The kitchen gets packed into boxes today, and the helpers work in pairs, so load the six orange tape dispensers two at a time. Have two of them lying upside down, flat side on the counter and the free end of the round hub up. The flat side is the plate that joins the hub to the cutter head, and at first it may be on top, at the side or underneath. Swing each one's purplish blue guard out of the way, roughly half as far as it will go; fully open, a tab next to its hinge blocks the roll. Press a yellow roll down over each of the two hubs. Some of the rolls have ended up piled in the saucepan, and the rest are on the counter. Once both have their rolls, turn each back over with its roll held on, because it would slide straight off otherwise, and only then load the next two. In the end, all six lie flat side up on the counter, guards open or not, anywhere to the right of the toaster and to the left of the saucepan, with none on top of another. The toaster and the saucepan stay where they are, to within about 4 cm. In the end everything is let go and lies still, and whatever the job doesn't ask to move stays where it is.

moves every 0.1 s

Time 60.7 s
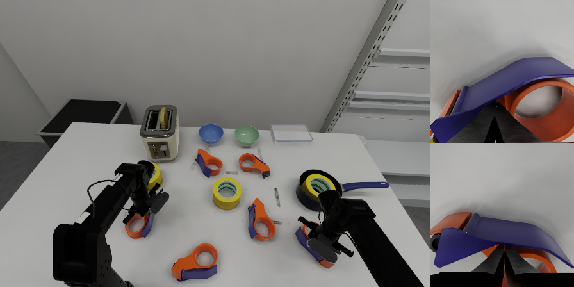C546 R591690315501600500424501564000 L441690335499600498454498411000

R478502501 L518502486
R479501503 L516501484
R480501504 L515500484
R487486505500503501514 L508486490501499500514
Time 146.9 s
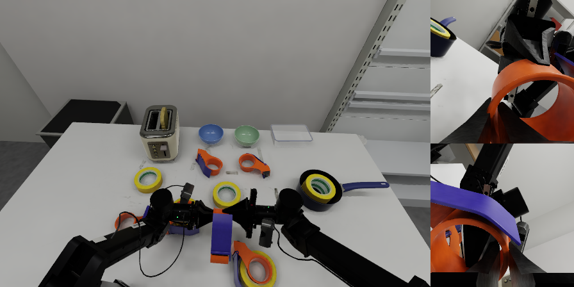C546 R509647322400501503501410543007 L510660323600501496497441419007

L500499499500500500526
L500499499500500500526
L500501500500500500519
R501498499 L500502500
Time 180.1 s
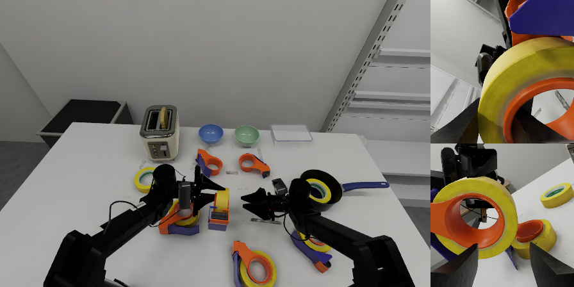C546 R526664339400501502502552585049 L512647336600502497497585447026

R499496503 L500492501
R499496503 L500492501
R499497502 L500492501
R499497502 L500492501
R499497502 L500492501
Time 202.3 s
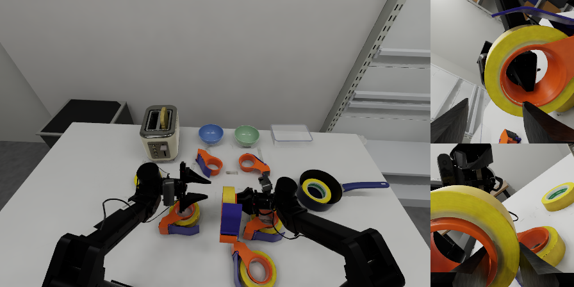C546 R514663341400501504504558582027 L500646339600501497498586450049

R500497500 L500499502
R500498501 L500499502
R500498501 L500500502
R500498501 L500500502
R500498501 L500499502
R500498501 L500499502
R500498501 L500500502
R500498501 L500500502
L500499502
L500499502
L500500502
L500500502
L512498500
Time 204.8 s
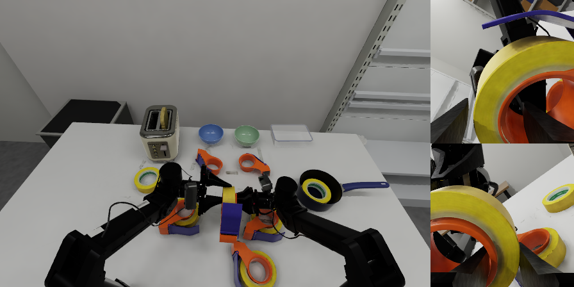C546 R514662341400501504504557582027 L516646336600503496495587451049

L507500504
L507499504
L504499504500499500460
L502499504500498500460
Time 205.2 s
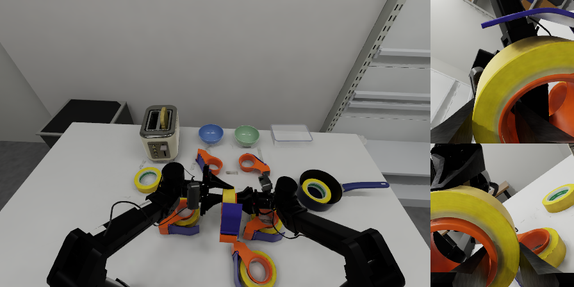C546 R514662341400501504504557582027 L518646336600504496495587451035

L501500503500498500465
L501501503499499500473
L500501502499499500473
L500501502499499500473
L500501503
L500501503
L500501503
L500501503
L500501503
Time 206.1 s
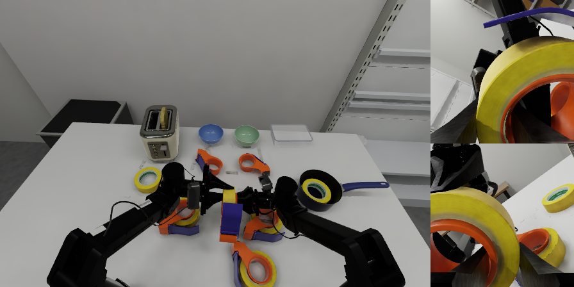C546 R514662341400501504504558582027 L518645336600503497496587452028

L500501503
L500501502
hold
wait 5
R500500499500499500522
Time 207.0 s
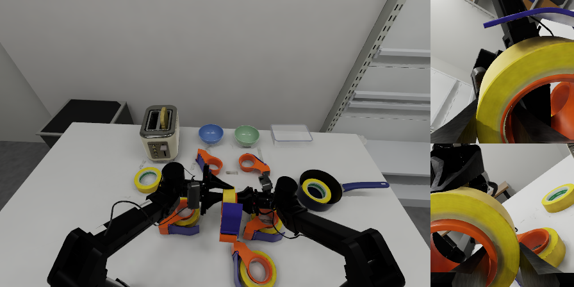C546 R514662341400501504504558582027 L518645337600503497496587451028

R500500499500499500522
R500500499500499500518
R500502501 L500496499
R500503501 L500496498
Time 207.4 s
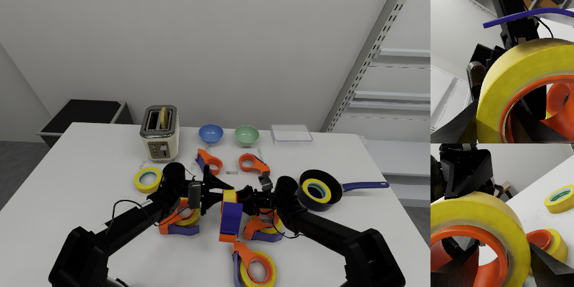C546 R514661341400500503503557582048 L518647337600504498495586449027

R500503501 L500496498
R500503501 L500496498
R511503501 L493496499
R522504501 L486495499
R529506505500502497500 L483499495503502504490
R528509508500502494500 L484503490504504509490
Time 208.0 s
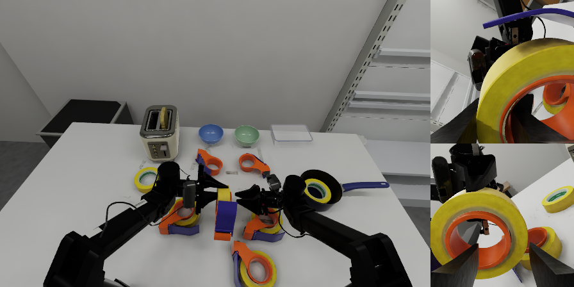C546 R522661341400501503503555583048 L513648338600508500493586450027

R518514521500504488500 L491508481504509514490
R509517530502506483500 L496511478505510517490
R505523533502507479500 L499514475505511519490
R507526534502508478500 L499516475505511519490
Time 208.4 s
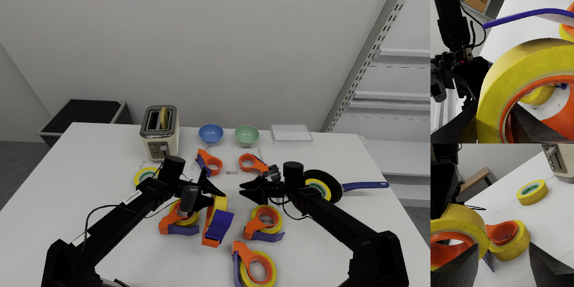C546 R525663352402519509518549585048 L511653333594532493468584456027

R508525534502507478496 L499515475505511519490
R508524534503507478500 L499513475504511518490
R508524533503507478495 L500511476504510517490
R507523533502507478500 L500511477503510517490
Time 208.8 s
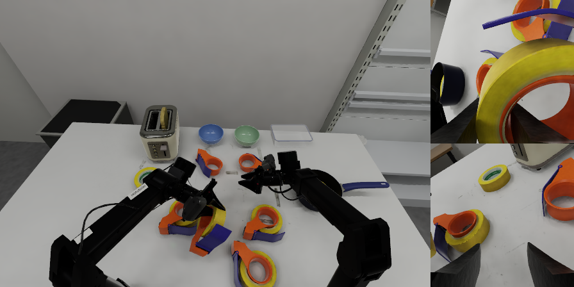C546 R527668366411542519536537586044 L510660326581558487442574466027

R507523532502507478500 L501510478503510517490
R508523532502506478500 L501510477503509517490
R509523532502506478500 L500510477502509517490
R509523532502507478500 L500510479502509517490
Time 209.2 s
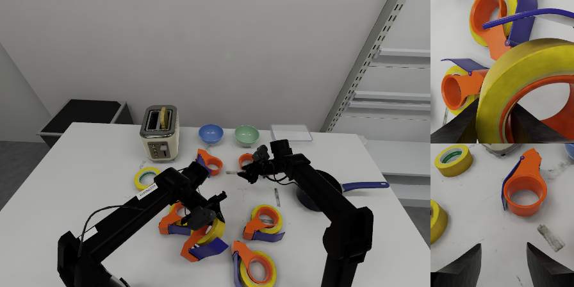C546 R529673380426561528549521584043 L509666319561577484421557477027

R509523531502507478495 L500511479502508517490
R509523531501507478495 L499512479502508518490
R510523531501507477495 L499512479502508518490
R511524531501507477500 L499512479502507519490
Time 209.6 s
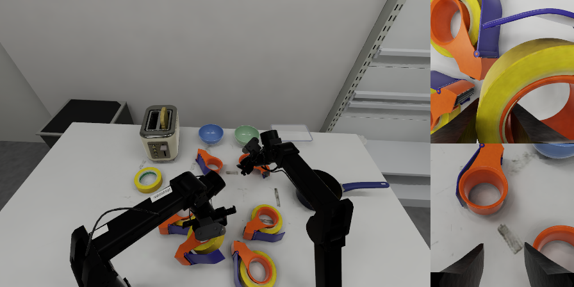C546 R530677393445575538559502581037 L509672313539591484408537488027

R510522524501506481500 L498512479502506519490
R510520518501505485500 L497512479502506519490
R508515510500503490500 L496513479502506519490
R507513504498502494500 L496513480502506520490
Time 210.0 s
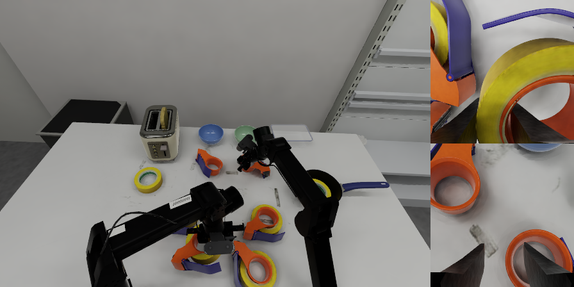C546 R532680400458580543562490578037 L509677307514598488401514498027

R506512501498501495500 L496520481501506519490
R505512501498501496500 L495526483501505517490
R505511500498501496500 L495519488500503511490
R504511500498501497500 L495518493499501506490
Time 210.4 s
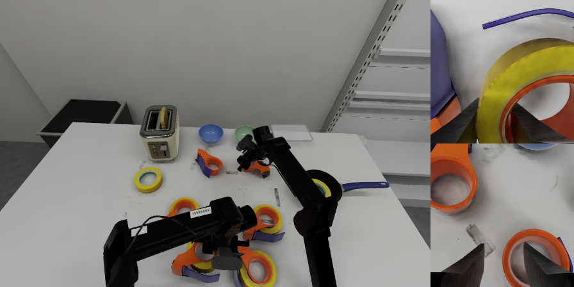C546 R532680401460580544562489578037 L508685303496600491400497503027

R504511500498501497500 L496518495498501502490
R504511501498501497500 L497519494497501502490
R504510500498501497500 L498512495497501501490
R504511500498501496500 L497509495
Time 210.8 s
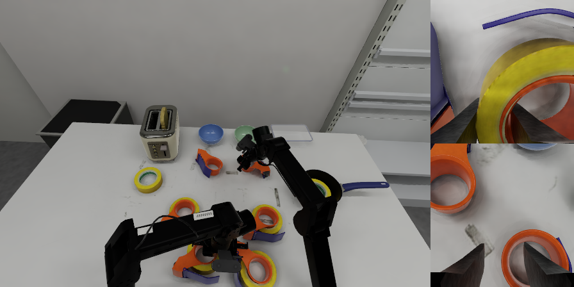C546 R532680401460580544562488577037 L508691303496600492400496503027

R504511501498501496500 L496509494497501501490
R504511501497501496500 L496509494497501502490
R505511500497501497500 L497505494497501501490
R505512499497501497500 L497505494497501501490
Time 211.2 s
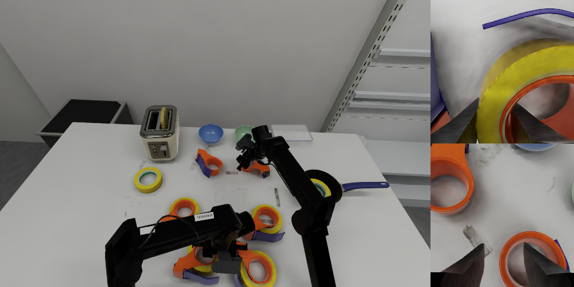C546 R532680402461581545562487577037 L508694303496600492400496503027

R505511499498501497500 L496506494497501502490
R505511500498501496500 L497507494497501502490
R505510500498501496500 L497506494497501502490
R505510501498501497500 L496503494497501502518
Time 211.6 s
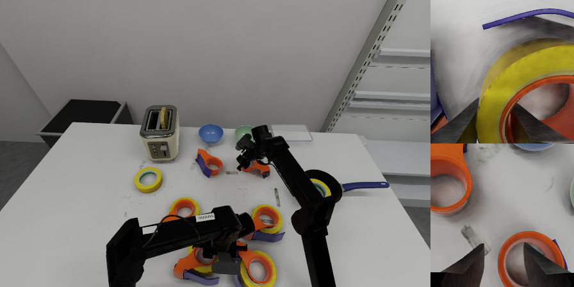C546 R532680402462581545562486577037 L508696303496600492400496503027

R505512501498501496500 L496501494497501501518
R505512500497501496500 L496501494497501502515
R505511499497501497500 L497501494497501501500
R504511498497501498500 L497501494497501501500
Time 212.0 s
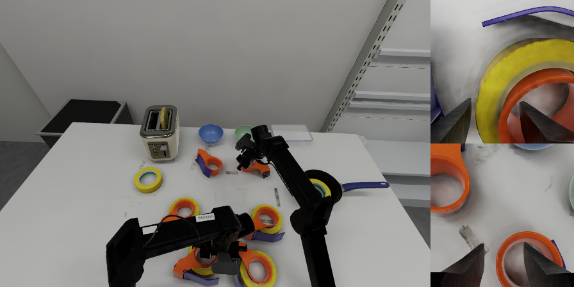C546 R532681403463581545562486577037 L508696303496600492400496503044

R504511498497501498500 L497501494497501501500
R504509499498501498500 L497501494497501501500
R504508499498501498500 L497501495497501501500
R504508499498501498500 L498500495
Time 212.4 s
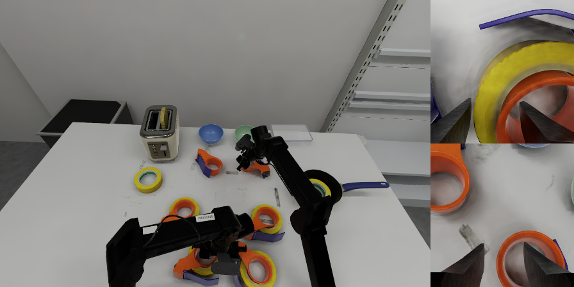C546 R532682403463581545562486577037 L508696302495599491400495503044

R504508499498501498500 L499500496
R504508499498501498500 L499500496
R504508499498501498500 L499500496
R504508499498501498500 L499500497
R504507499 L499500497
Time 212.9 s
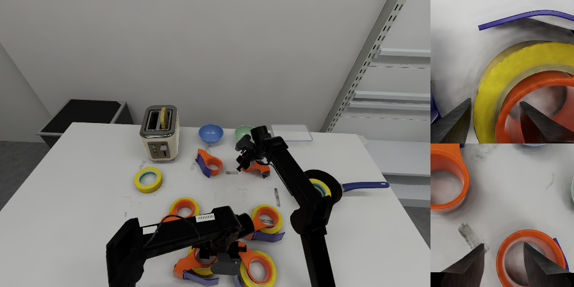C546 R533682403464582545562486577037 L508696302495599491400495503044

R503505499 L499500496
R502504499 L499500496
R502503500 L499500497
R502502500 L499500497
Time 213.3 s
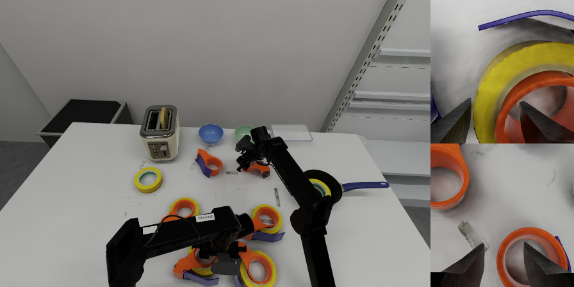C546 R533683402465582544562486577037 L507696302495599491400495503044

L499500496
R502501500 L499500496
R502501500 L499500497
L499500497
L499500496
L499500497
L499500497
L499500497
L499500497
L499500496
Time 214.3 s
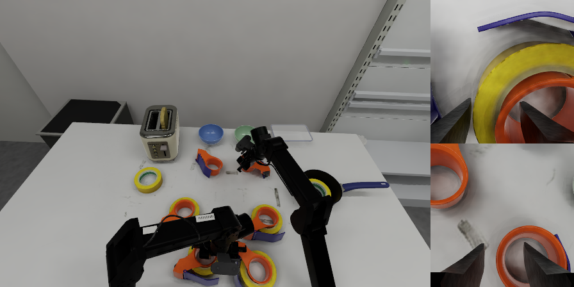C546 R533683402465583544563486577037 L507696302495599490400495503044

L499500497
hold
hold
R500510499499497500500 L500485500
R500519497497493500500 L501470502
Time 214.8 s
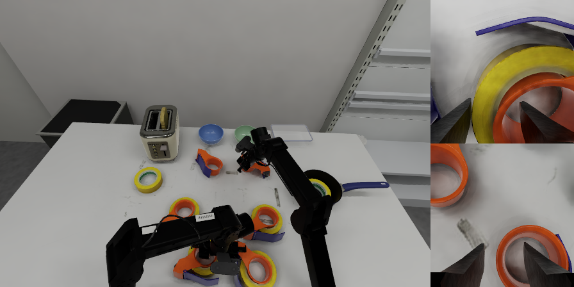C546 R534685402465583543561486578037 L507693302494599489400495504044

R500518497497493500500 L502470503
R500519499499495501500 L499474507497495496500
R499523500 L499475511493490493500
R499517502 L500477514491487489500
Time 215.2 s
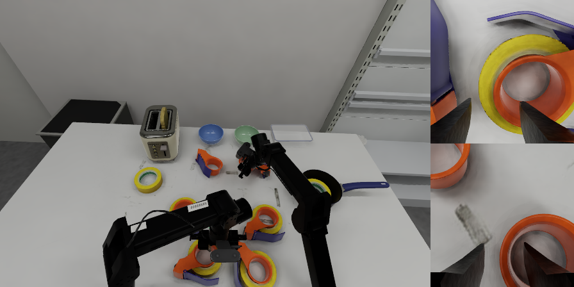C546 R535695401463585538557489581037 L507684305502599484400501495044

R499507503 L500483512490486488500
R498500502502499501463 L500487512490486487500
R499499500501499501463 L502487513490485487500
R499499499500500501477 L503487514490485486500
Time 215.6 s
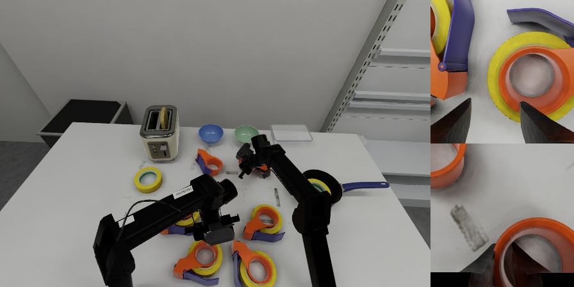C546 R535696402463584539557487581014 L507679310521594473404514476044

R499500498500500501487 L502488514490484486500
R499500498500500501487 L502487514490484486500
R499500498499500501487 L502487514490485487500
L502488514490485487500
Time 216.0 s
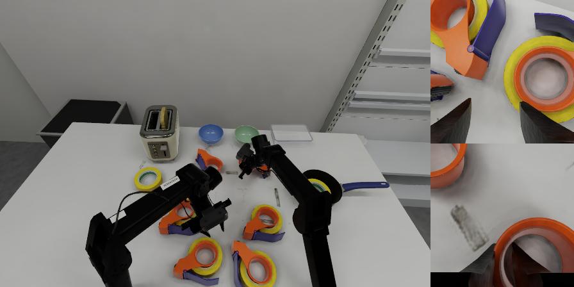C546 R535696402462584540557487581014 L506674316542585468414525455044

R499500498 L502488514489484487500
R499486495 L502488514490485487500
R500471492498500502490 L502488513491486488500
R500470492499500503490 L502490510493490491500
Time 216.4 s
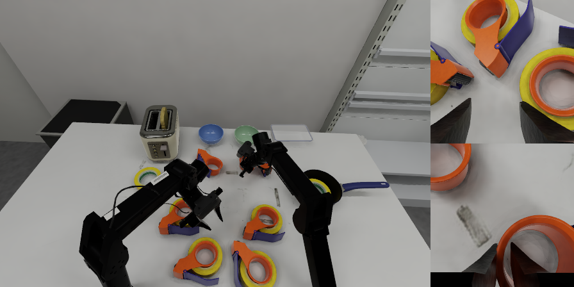C546 R535690401462584539558489581011 L506671321559574467428530437044

R497470486496501510490 L502490511493489490496
R495470479492503516490 L501489513491486488500
R493470475490504520490 L501487516490484487500
R492472476490505520490 L501485517490484486500
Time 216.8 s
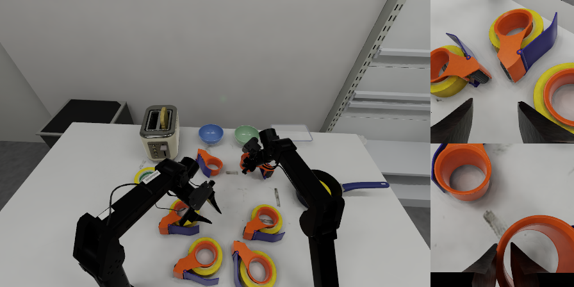C546 R534681393449580532562508578011 L506667325574561471445530422041

R491475477490505521490 L501485517490485486500
R491474477490505521490 L501485517490485486500
R491472478491504521490 L501486517490484487500
R490471478491504521490 L501485518490484487500
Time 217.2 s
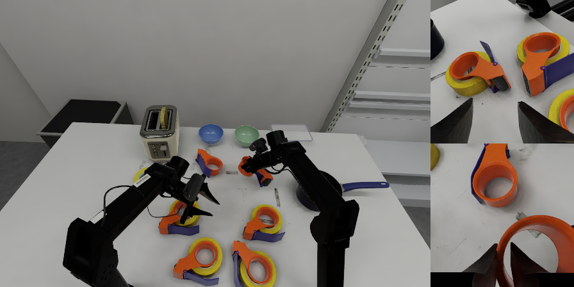C546 R532674384434570526563533570011 L505663330587545481467525409041

R490472478491504521490 L501484519490484486500
R491472478491505522490 L500484519490484486500
R492471478491505522490 L500483520490484486500
R492470478491504522490 L500483521490485486500
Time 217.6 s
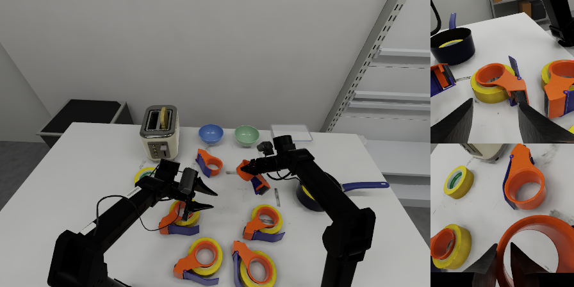C546 R529667376420555523557557559011 L505659336596528495490516402041

R492470478491504521490 L500482521491485486500
R492470478491504521490 L499481520491484486500
R492470478491504521490 L498480521491483486495
R492470478491504522490 L498480522491482487495
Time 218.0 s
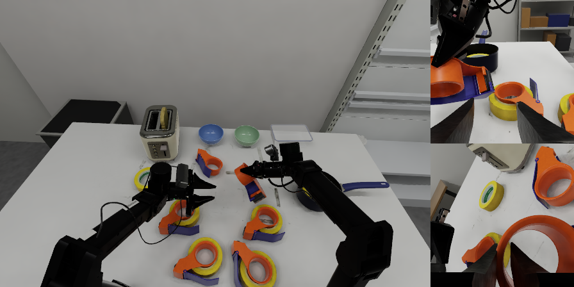C546 R527659367411538524545577546011 L505655342599513511511502401038

R492469477492504522490 L498480522491483487500
R492469476492503522490 L497480521491483486500
R492468477492503521490 L498485514495488490500
R493468477492503521490 L499491508499494495500
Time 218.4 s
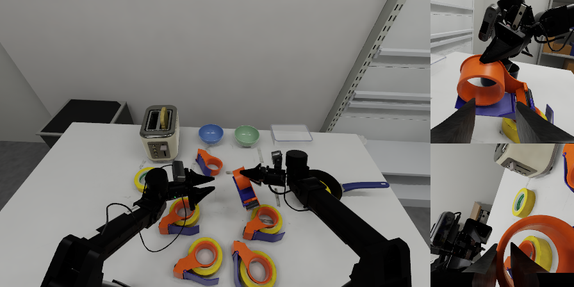C546 R524651359405518527526591532011 L504650348597503526526489404036

R494470478492503520490 L500495504501497498500
R495473481494503517490 L500496503
R497477485495503514490 L500496503
R498483491498502509490 L500496503
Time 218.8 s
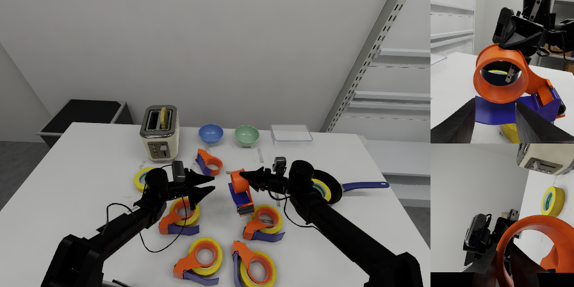C546 R523644353404504529511597523011 L504650348596503526526489404036

R499486492499502507490 L500496503
R498487492499502507490 L500496503
R498487491499502507490 L500496503
R499487492500501506490 L500496503
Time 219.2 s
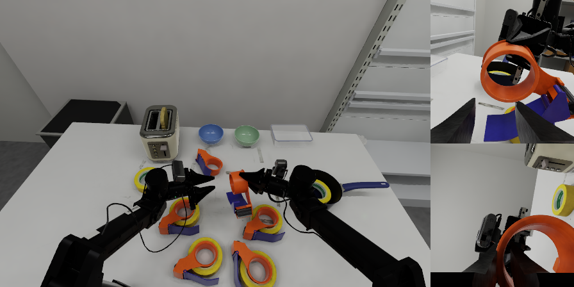C546 R522642351405498531504598518011 L504650348596502526526489404036

R499487492500501506490 L500497502
R499488492500502506490 L500498501
R499488492500502506490
R500489495501501504490
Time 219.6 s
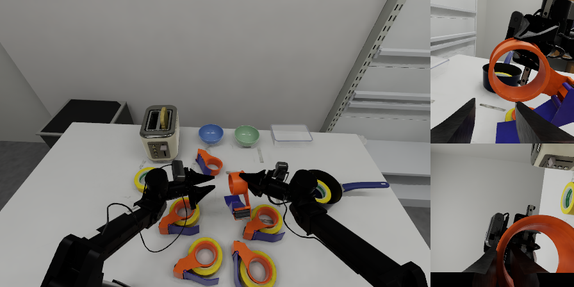C546 R521639349406493533498599515011 L504650348596502527527490404036

R500492497502501503490
R500494497
R500494497
R500493497
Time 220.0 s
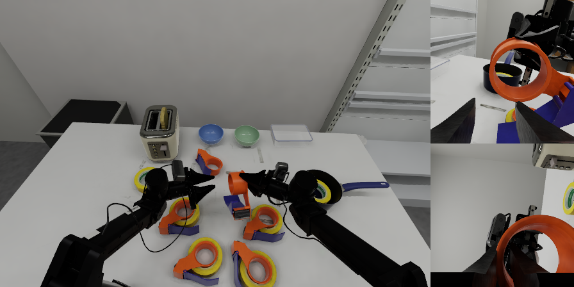C546 R521639348406492534497599514011 L504650349596502528528490404036

R500493497
R501494497
R501494497
R500494497
R500493498
R501493498
R501494498
R500494497
R500494497 L510495506503503503500
R501494498 L520491511507505505500
R501494498 L516495509506504504500
R501493497 L515499506504503504500
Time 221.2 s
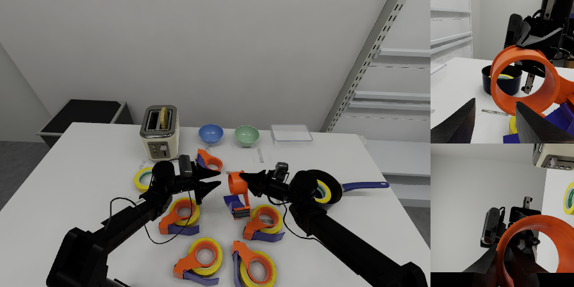C546 R521639348406492534497599514011 L509647351597504524524497403036

R501494497 L516499507504502503500
R500494498 L516498507504502503500
R500494498 L513500506
R500494498 L511501505
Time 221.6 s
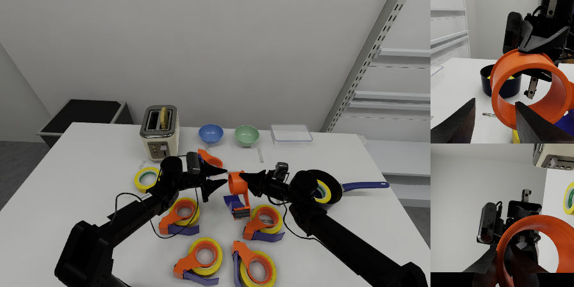C546 R521639348406492534497599514011 L515647353598506521521501402036

R501494498 L511501503
R501494498 L509501504
R500495498 L508501504
R500495498 L505501503
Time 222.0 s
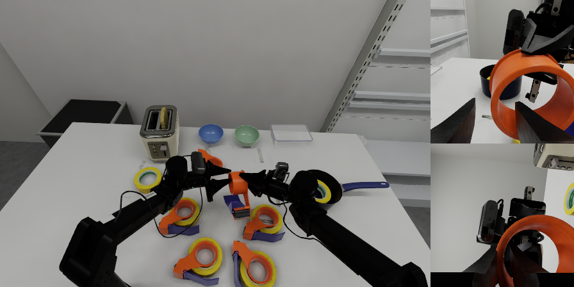C546 R521639348406492534496599515011 L518647354598506521521501402036

R500495498 L505500502
R500495498 L507499503
R501495498 L507500503
R501496498 L504501503500500500464
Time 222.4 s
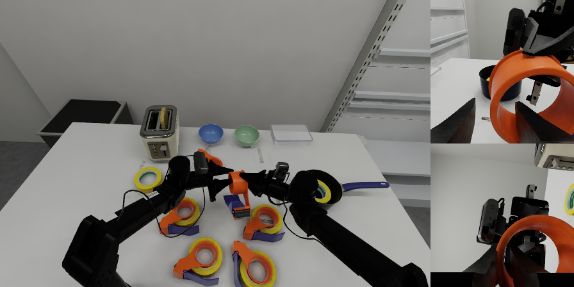C546 R521638348406491534496599515011 L520647354598506521521501402029

R500497499 L501500502500500500464
R500498499 L500499502500500500479
R500498498 L500499503501500500491
R500498498 L500500503501500500492
R500499498 L499500503501500500492
R500499498 L499500502
R500498498 L499500502
R500498498 L499500503
R500499498 L499500503
R500499498 L499500503
R500498498 L499500503
R500499498 L499500503
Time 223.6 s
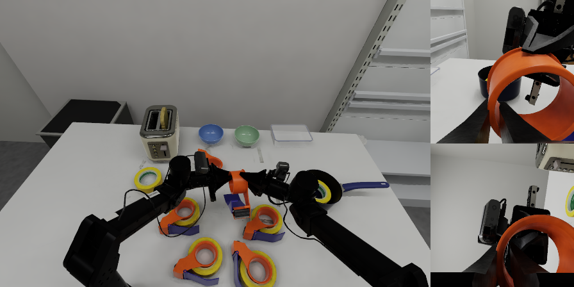C546 R522638348407491535496599516011 L521647354598506520520500402009

R500499498 L499500502
R500499498
R500499498
R500499498
R500499498
R500499498
R500499498
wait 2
L500501502
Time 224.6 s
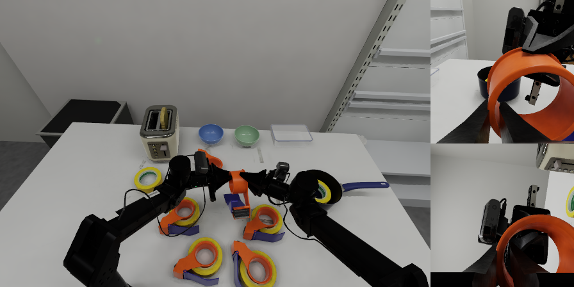C546 R521638348407490535496599516011 L521647354598506520520501402009

R500499499500499499522
R500499499500499499522
R500499500500499500517 L500501501499499500493
L502499498498500500494
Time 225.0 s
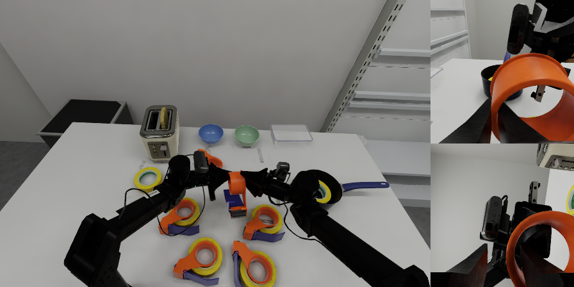C546 R522637348406491534496599516031 L520647355598506521521502402007

L502499498498500500494
L502499498498500500494
L502499498
R510501504 L495498496
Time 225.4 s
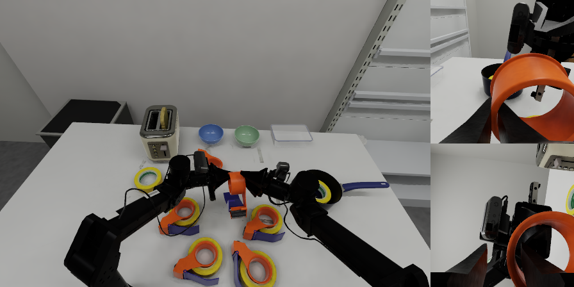C546 R522638348406491533496599516031 L520648355597507522522502402007

R521501505 L489497494
R528501506502501498500 L478500491498501502494
R529502504503502496500 L472502487497501505494
R522503499507502492500 L468508485494501511494
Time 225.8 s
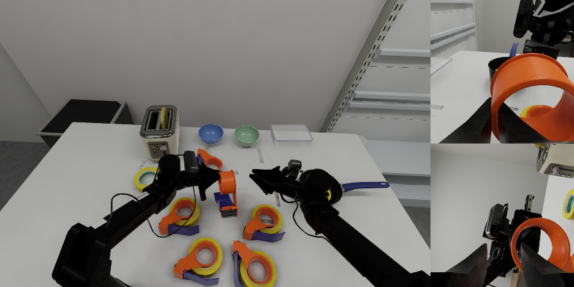C546 R532636349406491533498598521031 L510648355596512526526501404007

R515503495509502489500 L467512484492501514494
R508503495508501490500 L477511486493501512494
R508503495509502489500 L477509486493501512494
R510503495510503488500 L473508486493501513494
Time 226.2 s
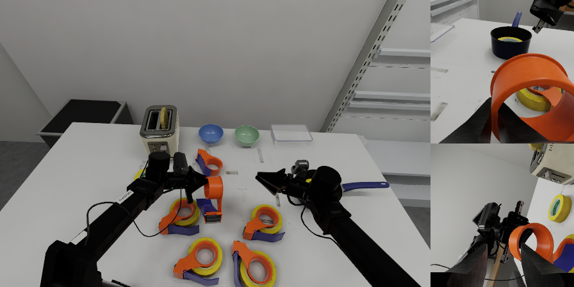C546 R536636346406499533510594533031 L498653352591532527529498404007

R509502496509502490500 L477505487494501510494
R509503496509502490500 L476505486493501511494
R510504494510502488500 L472504486492500513494
R509503495508502490500 L477502488494500510494
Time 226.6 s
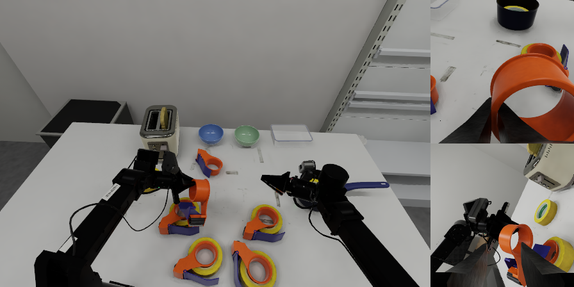C546 R539635344407506535522587544031 L486655350583549527533496406007

R505504498504502494500 L477504486493500510494
R502505501 L472502486492500512494
R501503502 L478499488493500510494
R501503503 L479500486493500510494
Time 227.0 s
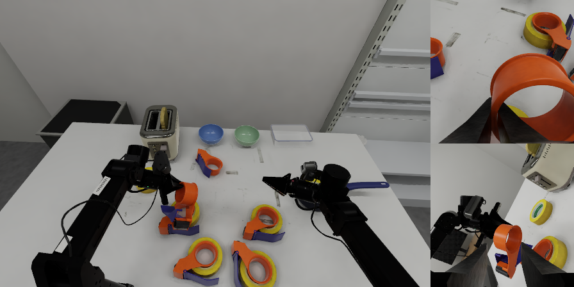C546 R540635343407508535525585546031 L475657347572564525536495407007

R501503503 L474499486492499512494
R501503503 L479498489493499509494
R501503503 L478499488492499509494
R501503503 L473499487492498511494
